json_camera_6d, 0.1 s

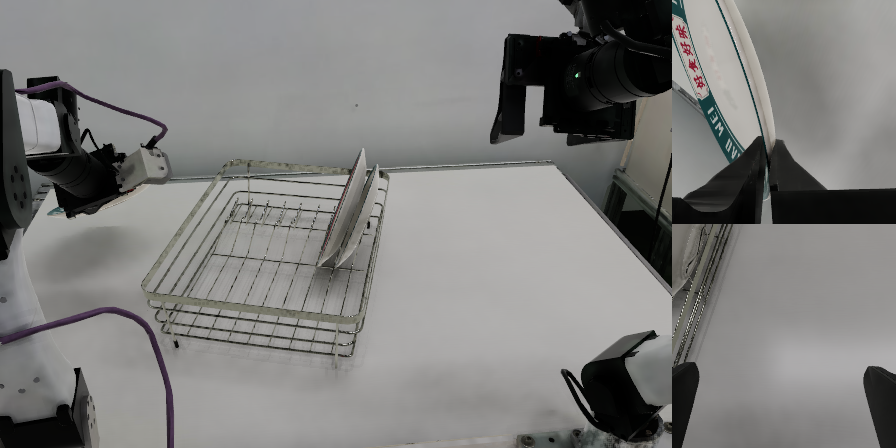R 234 -110 691, -15 -4 99, 99 3 16, 89. L -372 -28 910, 8 27 96, 35 89 -28, 4. Camera 620, 1 -84 -54
{"right": {"position": [0.234, -0.110, 0.691], "rotation": [0.033, -0.999, -0.034, 0.987, 0.028, 0.155], "gripper": 0.089}, "left": {"position": [-0.372, -0.028, 0.910], "rotation": [0.932, -0.361, 0.019, 0.352, 0.894, -0.277], "gripper": 0.004}}

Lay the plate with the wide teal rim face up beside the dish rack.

{"right": {"position": [0.234, -0.110, 0.691], "rotation": [0.034, -0.999, -0.035, 0.987, 0.028, 0.155], "gripper": 0.089}, "left": {"position": [-0.422, -0.014, 0.927], "rotation": [0.991, -0.126, -0.040, 0.121, 0.987, -0.103], "gripper": 0.000}}
